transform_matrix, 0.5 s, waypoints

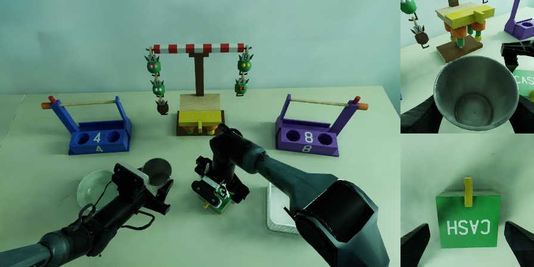R 308 -55 56, -5 4 -100, 65 76 0, 99. L 308 111 134, 76 -47 -45, -53 -85 -2, 71. Camera 16 -12 766, 56 1 -83, 0 -100 -2
right matrix: -0.756 0.652 -0.052 0.308 0.651 0.758 0.038 -0.055 0.064 -0.005 -0.998 0.056; gripper: 0.099
left matrix: 0.368 -0.533 0.762 0.308 -0.257 -0.846 -0.467 0.111 0.893 -0.024 -0.448 0.134; gripper: 0.071

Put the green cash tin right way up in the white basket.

right matrix: -0.758 0.651 -0.049 0.307 0.650 0.759 0.037 -0.053 0.061 -0.003 -0.998 0.030; gripper: 0.100
left matrix: 0.368 -0.533 0.762 0.308 -0.257 -0.846 -0.467 0.110 0.893 -0.024 -0.449 0.134; gripper: 0.052
